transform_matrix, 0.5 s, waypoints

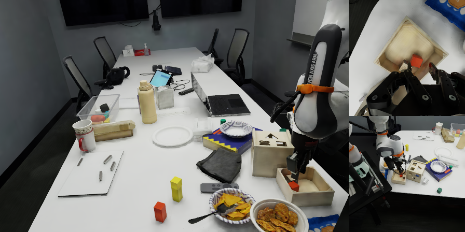R 282 -168 88, 0 0 -100, 13 99 0, 44. Camera 86 540 625, 68 -61 -42, -70 -71 -8
matrix: -0.991 0.133 -0.001 0.282 0.133 0.991 0.003 -0.168 0.002 0.003 -1.000 0.088; gripper: 0.044

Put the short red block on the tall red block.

matrix: -0.989 0.150 0.000 0.282 0.150 0.989 -0.003 -0.169 0.000 -0.003 -1.000 0.035
